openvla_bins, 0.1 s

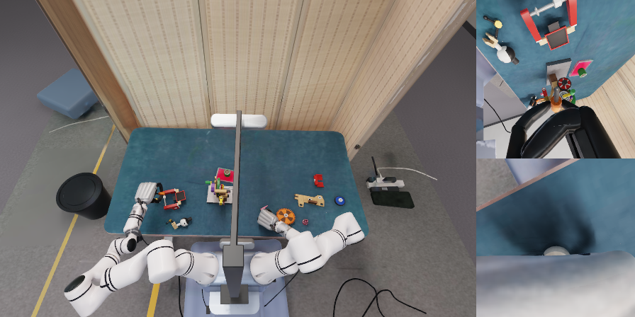R 161 335 1322, 8 45 89, -91 -34 26, 34, tips -25 94 123, -43 121 147, -35 73 84, -48 74 69, -61 80 56. L -370 172 1184, 70 15 70, -5 -97 26, 13, tips 24 94 109, 52 111 135, 44 73 82, 57 75 69, 70 80 55. Camera 1303, 1 -54 -84

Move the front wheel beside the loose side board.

128 127 127 129 128 128 0 128 128 128 128 128 128 128 128 128 128 128 128 128 128 128 128 128 128 128 128 128 0 128 128 128 128 128 128 128 128 128 128 128 128 128 128 128
